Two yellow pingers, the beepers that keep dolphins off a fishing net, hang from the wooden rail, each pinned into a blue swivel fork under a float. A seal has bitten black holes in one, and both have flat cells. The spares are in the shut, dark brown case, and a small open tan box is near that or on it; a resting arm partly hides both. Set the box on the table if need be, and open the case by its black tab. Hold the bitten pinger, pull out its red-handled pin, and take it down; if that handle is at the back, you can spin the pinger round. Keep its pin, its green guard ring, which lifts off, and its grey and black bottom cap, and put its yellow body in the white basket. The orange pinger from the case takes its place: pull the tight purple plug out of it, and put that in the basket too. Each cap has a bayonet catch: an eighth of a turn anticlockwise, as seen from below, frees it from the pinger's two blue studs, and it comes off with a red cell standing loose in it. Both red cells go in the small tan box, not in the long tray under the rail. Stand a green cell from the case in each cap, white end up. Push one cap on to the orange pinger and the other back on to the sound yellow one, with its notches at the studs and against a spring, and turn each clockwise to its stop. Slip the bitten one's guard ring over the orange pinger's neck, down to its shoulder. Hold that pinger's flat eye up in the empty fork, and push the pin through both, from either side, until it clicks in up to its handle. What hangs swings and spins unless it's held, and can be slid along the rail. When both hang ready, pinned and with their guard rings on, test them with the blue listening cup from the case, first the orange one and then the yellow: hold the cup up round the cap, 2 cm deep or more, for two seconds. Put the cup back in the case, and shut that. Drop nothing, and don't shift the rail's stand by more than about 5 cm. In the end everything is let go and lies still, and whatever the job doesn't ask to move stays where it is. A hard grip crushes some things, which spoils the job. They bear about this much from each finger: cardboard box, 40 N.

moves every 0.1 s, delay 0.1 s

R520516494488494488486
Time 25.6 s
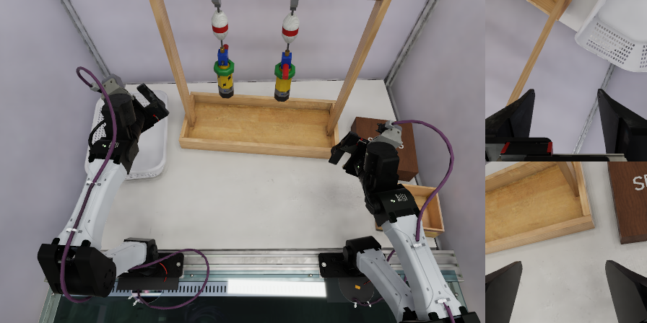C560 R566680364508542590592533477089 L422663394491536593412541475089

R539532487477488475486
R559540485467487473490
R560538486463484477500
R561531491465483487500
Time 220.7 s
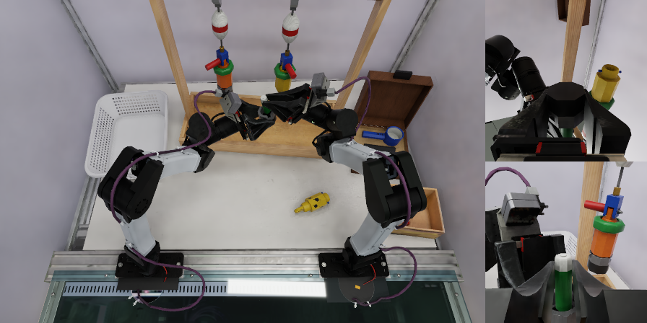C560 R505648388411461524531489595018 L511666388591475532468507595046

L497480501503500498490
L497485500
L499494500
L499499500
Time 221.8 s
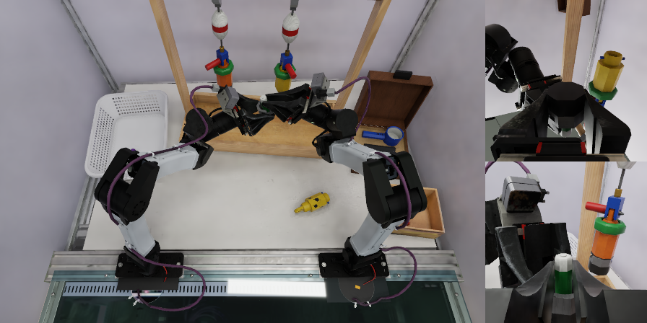C560 R505647387411461524530489595018 L510660389591473531469504595046

R500501501500500500525
R500501501500500500521
hold
hold
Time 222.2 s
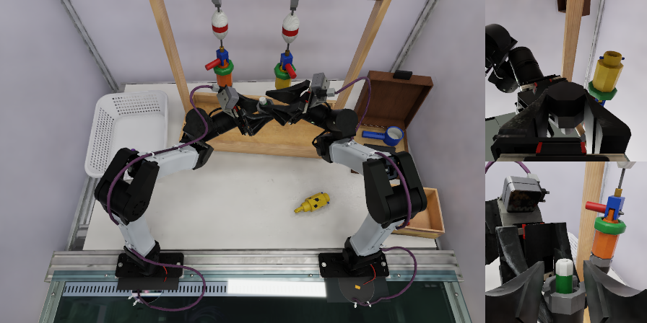C560 R505647387411461524530489595042 L510660389591473531469504595046

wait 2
R515499497499501499500
R529497493497502498500
R543507500492511496538
R548514507488518493538
R545525512485524491527 L502518502501500506490
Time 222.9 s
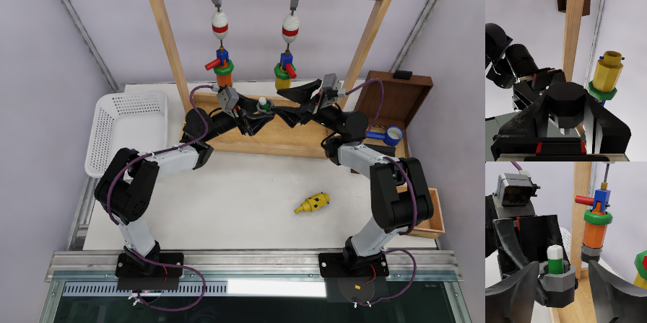C560 R516648387413464534539493592078 L510660389591473531469504595046

R543534520483527489500 L504536503501501511490
R534532527485523491500 L505551505501502515490
R527528533488517492500 L506563506499503517490
R515523540491507494500 L506568509497503517490
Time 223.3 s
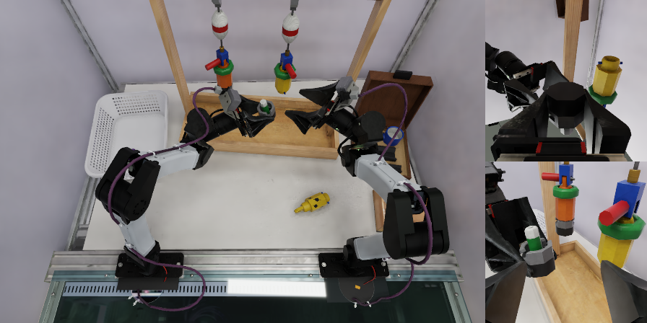C560 R526653391420476555557499582079 L511667389593479530469500595046

R507515546495500496500 L506565509496502516490
R501508550498496497500 L507553514497502513490
R496506545499493497500 L509542518498502510490
R487501534500489497500 L512528526499502507490
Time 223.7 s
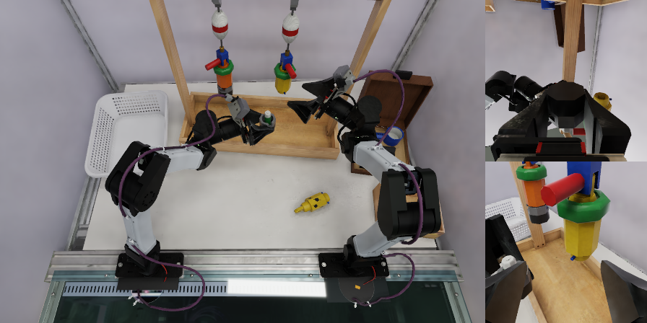C560 R528659406420482558558503581079 L512684393595493530470502595046

R479497526501487498500 L514516533501502504490
R473496520501487499493 L514508536502502502490
R470497517501487499493 L514507536
R474498509500489499494 L514507536
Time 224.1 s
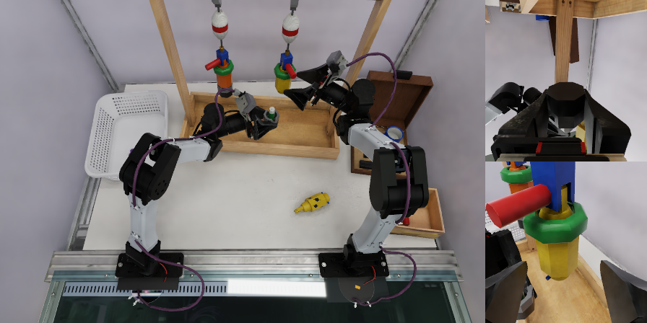C560 R524658415416482551552501586073 L516686403595494530470501595046

R483498503500492500500 L515507536502501502490
R492500499499495500500 L511506524
R494499499499496500500 L506506513
R494499499500496500500 L502507504
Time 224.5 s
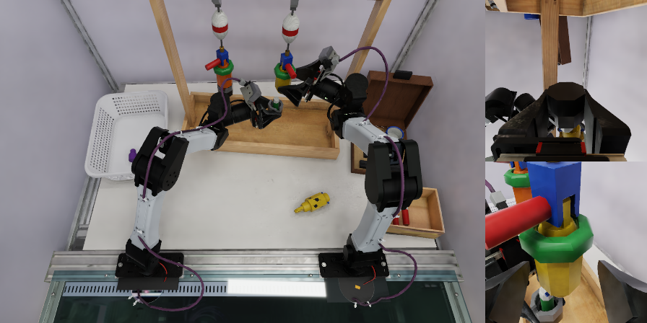C560 R521658416414482548548500588073 L519687411595494530470500595046

R494499499500496500500 L502505503
R495500499500497500500 L502503503
R496500500 L502503503
R497499499 L502503503
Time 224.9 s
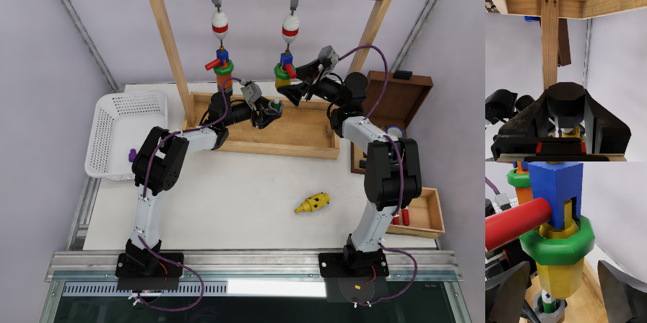C560 R520658416413482546546501589073 L520687412595494530470500595046

R498498500 L501504502
L501503500
hold
hold
